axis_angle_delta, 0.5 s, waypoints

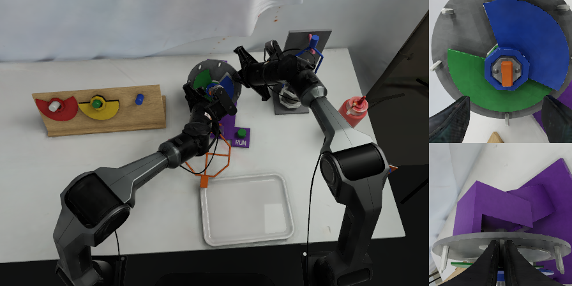R 521 -81 185, 48 52 -70, -48 -51 -71, 5. L 458 13 162, 83 -7 -55, -51 -50 -70, 59. Camera -5 -8 871, 42 0 -91, -2 -100 -1

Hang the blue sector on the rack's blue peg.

right position: 0.2 -0.3 -0.1; rotation: 0.44 0.20 -0.88 0.8; gripper: 0.0
left position: 0.5 -1.8 0.9; rotation: -0.48 -0.66 -0.58 3.4; gripper: 6.0
